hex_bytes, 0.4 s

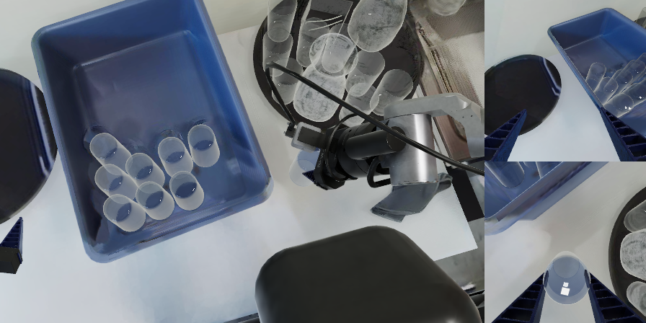R 135 913 247, -45 88 15, 32 0 95, 52. L -406 745 107, 8 58 81, 99 2 -11, 103. Camera 1013, 0 97 26, 100 0 0

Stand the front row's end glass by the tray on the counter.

80E8037F87FB8047FC4C9800800800800800800000
